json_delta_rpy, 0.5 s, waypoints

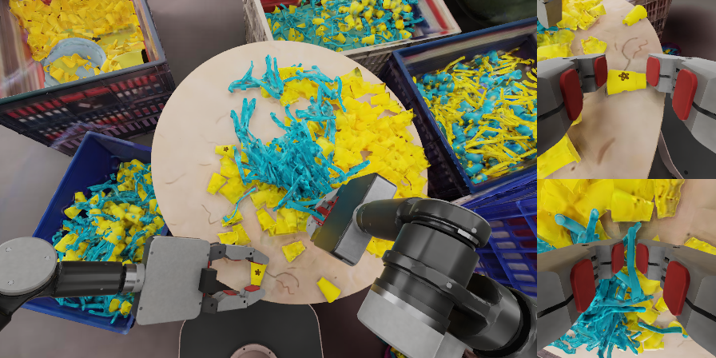R 472 -175 39, 15 -1 -99, -79 60 -13, 23. L 342 -25 23, -9 -82 -56, -97 20 -14, 52. Camera 393 9 668, 27 -10 -96, -7 -99 9

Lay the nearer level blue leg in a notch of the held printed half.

{"right": {"position": {"x": 0.7, "y": -1.4, "z": -5.9}, "rotation": {"roll": 0.2, "pitch": 0.1, "yaw": -0.2}}, "left": {"position": {"x": 0.3, "y": -0.1, "z": 0.0}, "rotation": {"roll": 0.1, "pitch": 0.0, "yaw": 0.0}, "grip": 0.48}}
